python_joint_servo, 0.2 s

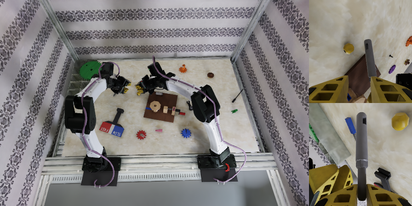R joints 38 128 102 -21 -31 84, 407 113 121, 15 77 -62, -50 -48 -72, 8. L joints -4 104 75 -32 29 -60, 422 175 118, 37 -52 -77, 58 -52 63, 23. Camera -177 22 957, 50 0 -87, -2 -100 -1
right.servo_j([0.660, 2.228, 1.780, -0.369, -0.542, 1.467])
right.gripper.move(0.008)
left.servo_j([-0.069, 1.816, 1.310, -0.555, 0.507, -1.044])
left.gripper.move(0.023)

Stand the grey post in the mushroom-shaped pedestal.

right.servo_j([0.634, 2.159, 1.878, -0.699, -0.615, 1.586])
right.gripper.move(0.000)
